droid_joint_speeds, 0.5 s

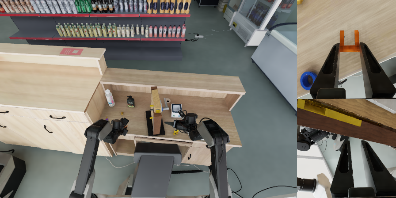R joints 13 126 -53 -52 50 37, 425 -109 198, 39 88 -29, 32 -42 -85, 13. L joints -14 141 -54 -51 2 24, 469 207 53, 72 -18 -67, -47 -84 -28, 24. Camera -59 5 1013, 65 1 -76, 1 -100 0

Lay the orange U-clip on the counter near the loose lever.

[0.06, -0.06, 0.25, -0.14, -0.17, 0.39, 0.83, -0.34, -0.04, 0.20, -0.23, 0.20, 0.25, 1.00]
